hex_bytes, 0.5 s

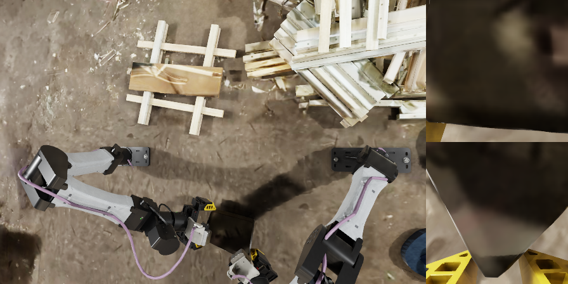R -140 838 -296, -41 77 49, 77 1 63, 32. L -268 842 -207, 64 75 -16, -25 0 -97, 93. Camera 883, -29 96 6, 96 29 0

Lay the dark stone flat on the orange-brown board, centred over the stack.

C539768068C486984EB6EA5555B53E7AA90A7F214C
